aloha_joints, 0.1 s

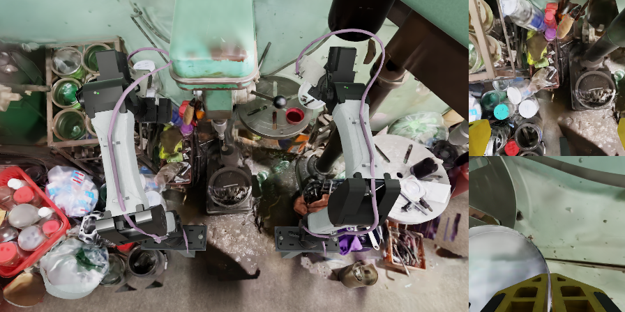R joints 0 84 84 -37 5 -60, 428 -239 683, 79 -10 -61, 49 -50 72, 2. L joints 13 76 99 -82 6 12, 276 269 704, 51 2 -86, 1 -100 -2, 94. Camera -157 28 1288, 46 0 -89, 1 -100 1
[0.231, 1.326, 1.721, -1.434, 0.096, 0.207, 1.00, -0.005, 1.473, 1.470, -0.652, 0.093, -1.054, 0.02]

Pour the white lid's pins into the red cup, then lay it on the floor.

[0.231, 1.326, 1.721, -1.434, 0.096, 0.207, 1.00, 0.002, 1.474, 1.408, -0.569, 0.059, -1.172, 0.00]
